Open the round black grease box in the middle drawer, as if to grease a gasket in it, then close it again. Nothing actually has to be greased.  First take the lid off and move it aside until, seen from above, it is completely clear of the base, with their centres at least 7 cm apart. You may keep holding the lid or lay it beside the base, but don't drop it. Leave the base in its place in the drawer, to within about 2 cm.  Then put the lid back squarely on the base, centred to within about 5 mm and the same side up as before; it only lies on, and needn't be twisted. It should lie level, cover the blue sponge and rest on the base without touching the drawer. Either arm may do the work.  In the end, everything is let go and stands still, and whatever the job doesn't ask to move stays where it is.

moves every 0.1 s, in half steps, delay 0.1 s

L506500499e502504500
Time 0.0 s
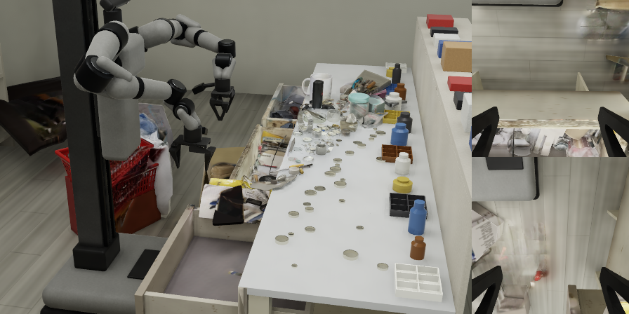C523 R466705712496600500598504479089e406616670 L489692803500600499519501598089e443627873

L524504497498494498500e507512494
L547508492495490495500e516526489
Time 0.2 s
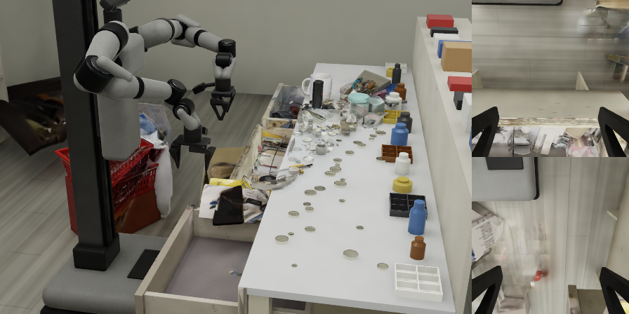C523 R466705712496600500598504479089e406616670 L490692802501600499518501598089e444628873

L566514485491486496500e525538481
L580518474489484496500e535548471
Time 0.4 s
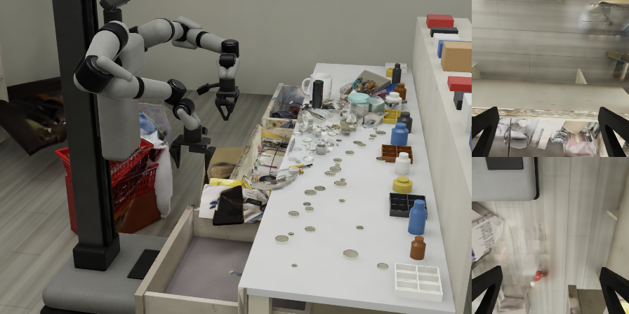C523 R466705712496600500598504479089e406616670 L495693802503600497514503599089e445630872

L591522465489482496500e543552459
L592524453489484496500e551554447
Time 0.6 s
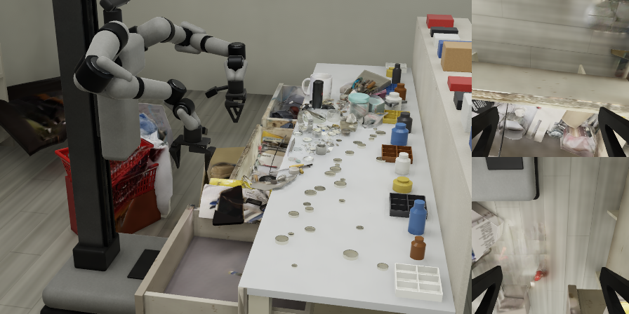C523 R466705712496600500598504479089e406616670 L504695800504600494508506599089e449635869

L590530439490486500500e556552436
L583534426492488502500e562544422
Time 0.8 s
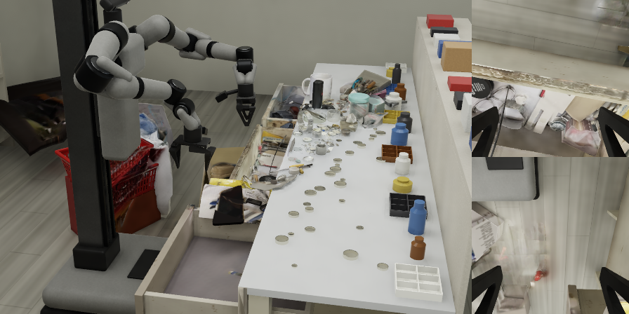C523 R466705712496600500598504479089e406616670 L513697796505599491502509600089e454640864

L572536412495492503500e564536412
L560534402497496505500e562526402
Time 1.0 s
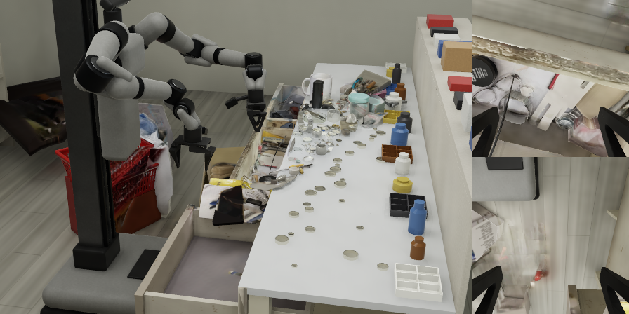C523 R466705712496600500598504479089e406616670 L521701790505599489498511599089e460644856

L546532395501500504500e557516397
L529530392505504503500e550506394
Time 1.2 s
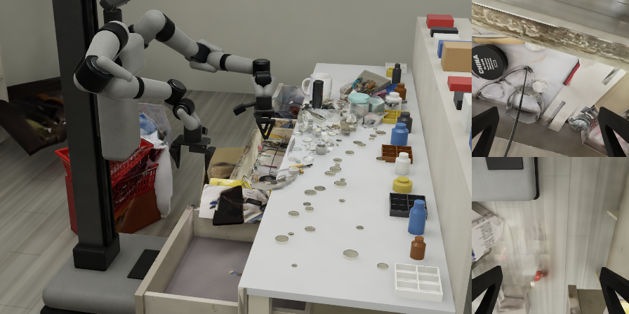C523 R466705712496600500598504479089e406616670 L527705781503599489496511599089e466646847

L517526394509506502500e542498396
L511520404511506502500e535490399
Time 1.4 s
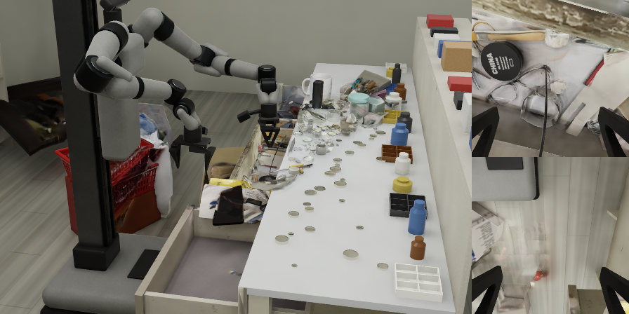C523 R466705712496600500598504479089e406616670 L530709769501600492497508600089e471646834

L503514416511508502500e527486411
L498510431510508500500e518486425
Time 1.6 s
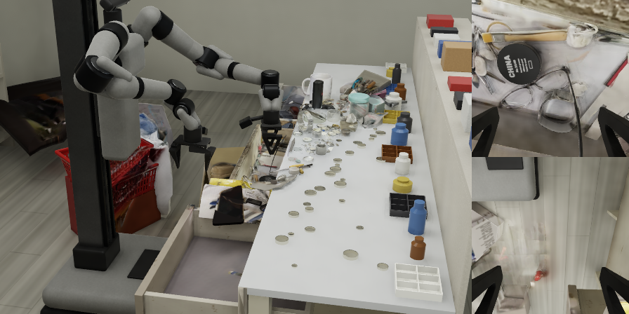C523 R466705712496600500598504479089e406616670 L531711761500600495499505600089e474645826

L496508450508506500500e511488445
L496506472506504499500e506492468
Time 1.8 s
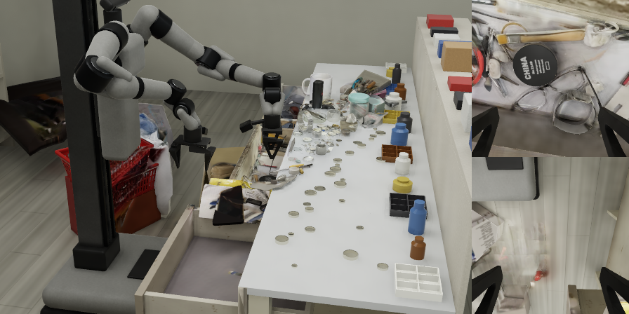C523 R466705712496600500598504479089e406616670 L531711755500600497501503600089e475644820

L498504492e502496487
L498504500
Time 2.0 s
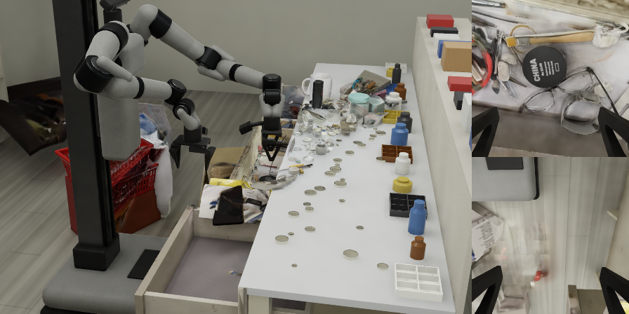C523 R466705712496600500598504479089e406616670 L530711754500600499503501600089e475643818

L498506502
L498506502
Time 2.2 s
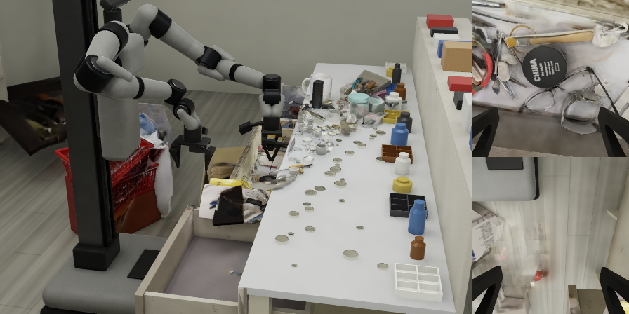C523 R466705712496600500598504479089e406616670 L530711754500600499503501600089e475643818

L498506502
L498506502
L500504502
hold
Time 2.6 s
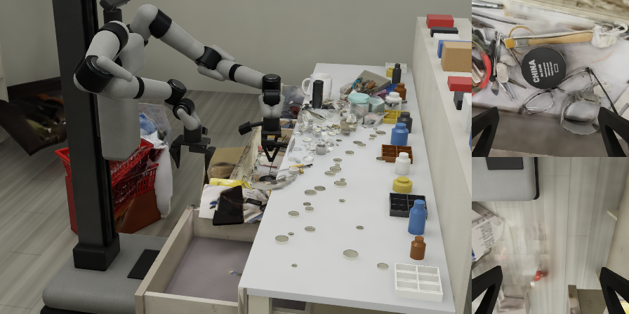C523 R466705712496600500598504479089e406616670 L530711754500600499503501600089e475643818

hold
hold
